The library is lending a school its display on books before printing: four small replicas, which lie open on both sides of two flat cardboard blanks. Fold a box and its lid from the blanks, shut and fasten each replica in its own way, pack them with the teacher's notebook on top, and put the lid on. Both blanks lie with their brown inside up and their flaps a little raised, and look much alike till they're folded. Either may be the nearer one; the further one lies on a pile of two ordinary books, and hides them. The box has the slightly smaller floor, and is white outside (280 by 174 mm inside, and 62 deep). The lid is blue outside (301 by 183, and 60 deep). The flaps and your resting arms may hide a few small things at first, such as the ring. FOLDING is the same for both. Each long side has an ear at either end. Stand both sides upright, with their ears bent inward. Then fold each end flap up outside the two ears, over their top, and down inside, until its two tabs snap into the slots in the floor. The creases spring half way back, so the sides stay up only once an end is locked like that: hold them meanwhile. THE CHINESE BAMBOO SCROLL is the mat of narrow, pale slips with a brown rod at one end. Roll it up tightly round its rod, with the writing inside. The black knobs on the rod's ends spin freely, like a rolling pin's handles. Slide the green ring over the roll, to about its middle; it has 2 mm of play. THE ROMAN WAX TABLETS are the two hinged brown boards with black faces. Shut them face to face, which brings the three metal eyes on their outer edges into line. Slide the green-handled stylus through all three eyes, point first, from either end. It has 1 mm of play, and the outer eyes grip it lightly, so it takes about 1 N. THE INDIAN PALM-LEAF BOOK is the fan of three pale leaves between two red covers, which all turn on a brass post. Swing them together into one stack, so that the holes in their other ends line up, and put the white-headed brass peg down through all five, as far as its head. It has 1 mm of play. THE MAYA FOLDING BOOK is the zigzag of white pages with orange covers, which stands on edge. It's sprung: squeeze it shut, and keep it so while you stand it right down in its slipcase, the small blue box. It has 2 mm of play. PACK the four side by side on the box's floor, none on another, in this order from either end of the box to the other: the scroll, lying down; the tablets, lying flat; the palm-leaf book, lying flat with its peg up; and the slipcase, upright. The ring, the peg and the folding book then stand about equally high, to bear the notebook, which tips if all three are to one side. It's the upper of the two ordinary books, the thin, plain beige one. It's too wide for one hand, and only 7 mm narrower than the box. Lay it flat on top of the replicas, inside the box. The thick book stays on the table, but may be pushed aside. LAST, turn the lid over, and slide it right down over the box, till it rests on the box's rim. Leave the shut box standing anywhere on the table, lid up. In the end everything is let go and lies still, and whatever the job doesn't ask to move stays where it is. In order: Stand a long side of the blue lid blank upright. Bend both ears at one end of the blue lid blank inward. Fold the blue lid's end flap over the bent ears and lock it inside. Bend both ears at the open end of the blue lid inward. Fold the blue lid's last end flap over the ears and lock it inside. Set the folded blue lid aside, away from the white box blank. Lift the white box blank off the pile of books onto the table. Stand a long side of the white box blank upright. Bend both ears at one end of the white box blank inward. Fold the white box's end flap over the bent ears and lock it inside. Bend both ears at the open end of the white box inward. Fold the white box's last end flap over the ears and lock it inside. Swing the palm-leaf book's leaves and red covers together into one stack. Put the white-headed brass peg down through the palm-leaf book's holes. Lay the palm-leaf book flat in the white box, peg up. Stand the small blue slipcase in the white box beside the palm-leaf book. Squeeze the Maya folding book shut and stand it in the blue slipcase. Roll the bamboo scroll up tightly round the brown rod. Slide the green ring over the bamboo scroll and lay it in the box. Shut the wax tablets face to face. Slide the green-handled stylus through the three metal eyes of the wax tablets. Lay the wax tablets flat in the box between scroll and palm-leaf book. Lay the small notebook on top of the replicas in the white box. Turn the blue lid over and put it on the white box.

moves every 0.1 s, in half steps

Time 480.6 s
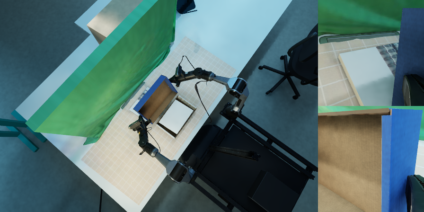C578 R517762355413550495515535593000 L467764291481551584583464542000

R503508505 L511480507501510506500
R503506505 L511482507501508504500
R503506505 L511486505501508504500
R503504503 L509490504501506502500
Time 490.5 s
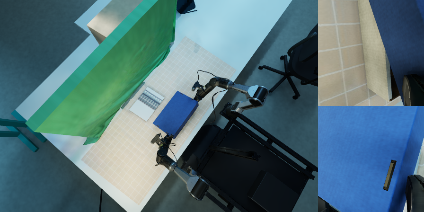C578 R566776321455582465542554573000 L516775256521581554558445560000

R500512498511500515500 L508512500512504511500
R499510498511500515500 L506512499511502513500
R498510500511500515500 L506512499511502513500
R499510498510498517500 L506512499511502513500
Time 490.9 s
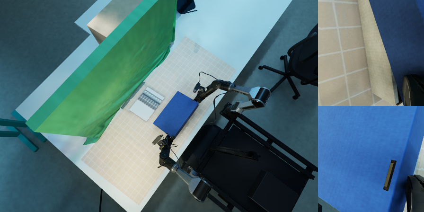C578 R567778320449581470539553575000 L517778256515580558562446557000

R499510498510498517500 L507512498511504513500
R499510496511498515500 L509512498511504513500
R499510496511498515500 L509512496512504511500
R504506493506498510500 L514508495508504508500
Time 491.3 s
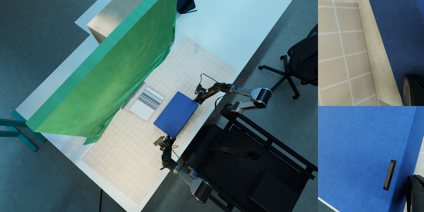C578 R567781320443578475535551578000 L517780255509577563566448554000

R508500492502498507500 L516504492505504503500
R511498488 L521500491
R513498487 L521500491
R511498490 L518500492
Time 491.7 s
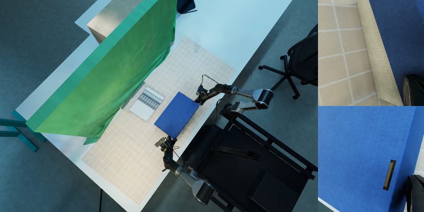C578 R568781319441577476535551579000 L519780254508576564566448554000

R506498493 L514502495
R504500493 L513502497
R504500493 L511502496499506498500
R503500495 L511502496499506498500
R503500495 L511502496499506498500
R503498495 L511502496499506498500
R504500493 L511502496499506498500
R504500493 L511502496499506498500
R503500495 L513502497499506498500
R503498495 L513502497499506498500
R504498493 L511502496499506498500
R504498493 L511502496499506498500
R506506491501494502500 L514508495502506500500
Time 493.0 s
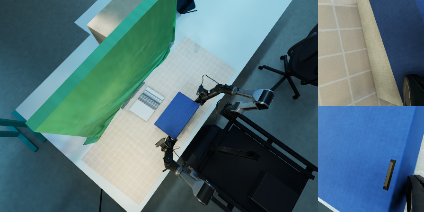C578 R569781319440577476535551579000 L519780254507576565566448554000

R509512490503496505500 L516514492503506503500
R511516488504496507500 L519518490505504505500
R512516486504496507500 L519518490507504506500
R512518486506494508500 L519520490506506508500
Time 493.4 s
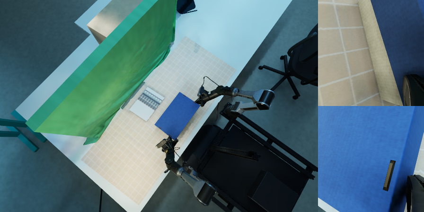C578 R569783318438575479533550580000 L520782253504574567568449553000

R512518486506494510500 L519520490506506508500
R509522488504494507500 L518522492505506505500
R506524491501494502500 L516526494502506500500
R504528493500494500500 L513528497500508500500
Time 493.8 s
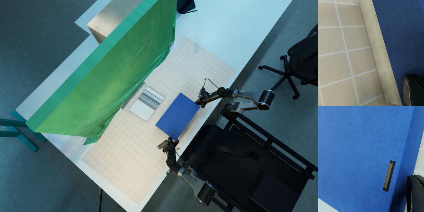C578 R570786317434573482531548582000 L521785253500572570570450551000

R504532493498494500500 L513534497499508498500
R504534493498494500500 L511534496499508498500
R504532493498494500500 L513534497499508498500
R504530493498492500500 L513532497499508498500
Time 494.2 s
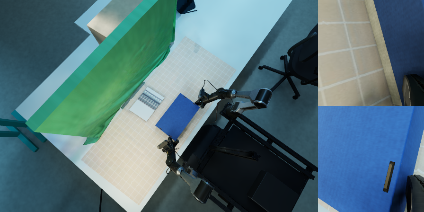C578 R570790317434573483531548582000 L521789253500572570571451551000

R502530492498492500500 L513532497499508498500
R502528492498492500500 L513530497499508498500
R502526492498492500500 L513528497500508498500
R504522493498492500500 L513524497500508498500
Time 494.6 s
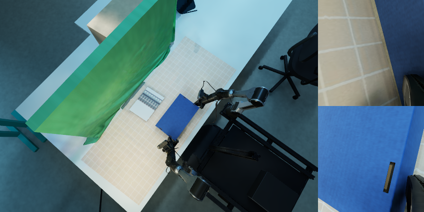C578 R570794317434573482531547582000 L521793253500572570571451551000

R504520493497492497500 L513524497500508498500
R504520493495490497500 L513524497499508498500
R504520493495490495500 L513522497499508498500
R501514494497490497500 L513516497500508498500
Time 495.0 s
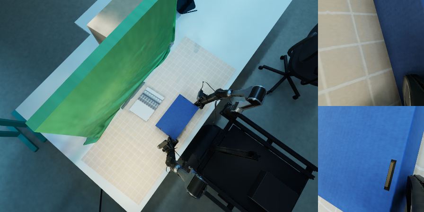C578 R571797317436575481532548582000 L520796253499572570571451551000

R499506496498492500500 L513510497500508498500
R499502496500492502500 L513508497499508498500
R499502496500492502500 L513508497499508496500
R499502496500492502500 L513508497499508496500
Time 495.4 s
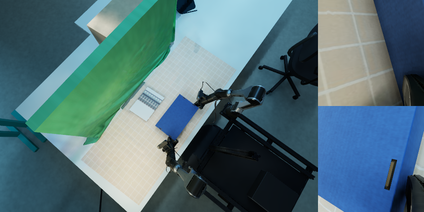C578 R571797317436575481531548582000 L520796253499572570570451551000

R499502496498492501500 L513506497499508496500
R499502496498492501500 L511504498500508498500
R499500498500494502500 L510502500
L508500502
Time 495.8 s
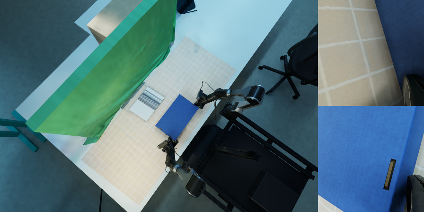C578 R571798317436574479530549582000 L521797252501572570571450550000

L506500501
L506500501
L506498501
L506498501
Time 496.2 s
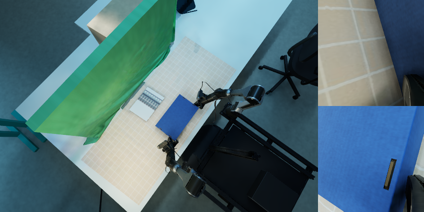C578 R571798317436574479530548582000 L521797252502572570571450550000

L506500501
L506498501
L506498501
L506498501
L506498501
L504498501
R499502498498498500500 L504502501
R499504496 L504504501
R505504503 L499504496
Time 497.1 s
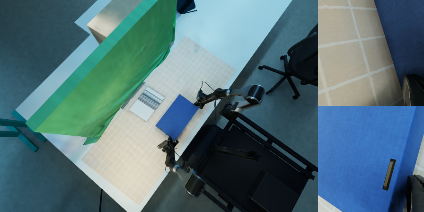C578 R571798317437574479529549582000 L521797252502572570572450549000

R510502509 L494502490
R513502513 L490502483
R518502521 L485502478
R533476541 L469476460495496503500
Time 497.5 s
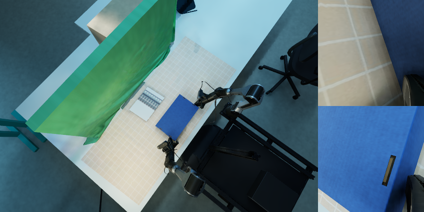C578 R572797317436572474525552582000 L522796251507569572572447544000

R548452559505504497500 L452452441495494505500
R549420561505508495500 L447420438492490506500
R544404556508512494500 L447400446494488509500
R538394548508514494500 L453388454494486509500
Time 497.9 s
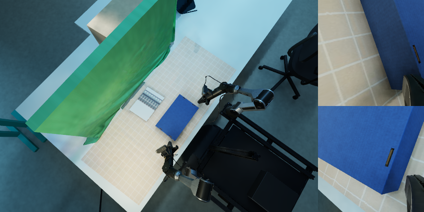C578 R577786320437572471521552583000 L521786244511569571573446542000

R536392546507516496500 L456386459494486509500
R523428542507516496500 L458422469496484509500
R512464538507516498500 L459458482496484509500
R504490536506518499500 L459482490497482512500
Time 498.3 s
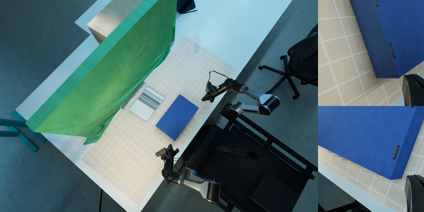C578 R582773322439573469522552582000 L521773240514570570572445542000

R499496537508518502500 L456488494499482514500
R497496536510518502500 L456488496501482515500
R497496536510518502500 L455488498501482515500
R496498534510516502500 L459490498501484515500
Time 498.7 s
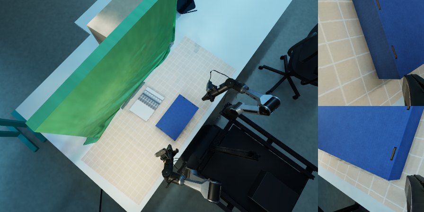C578 R582772323438573472525552582000 L519772239510571569572447544000

R498500526508510502500 L467494498502488511500
R499500514504506501500 L480496499501492506500
R499500504 L489498502
hold
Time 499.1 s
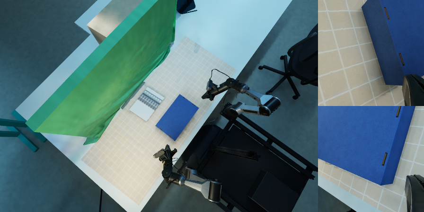C578 R582772326437574477527549583000 L515772239504572570572450548000

hold
hold
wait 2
R500500498500500500540 L502500500500500500540
R500500500500500500540 L502500500500500500540
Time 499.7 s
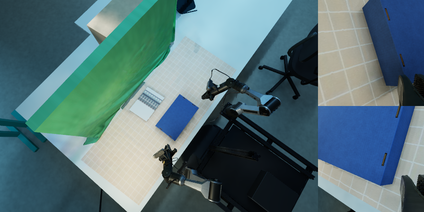C578 R582772326437574477528549583021 L515771239503571570572450548020

R500500500500500500540 L502500500500500500540
R500500500500500500540 L502500500500500500540
R500500500500500500540 L502500500500500500540
R500500500500500500540 L502500500500500500540
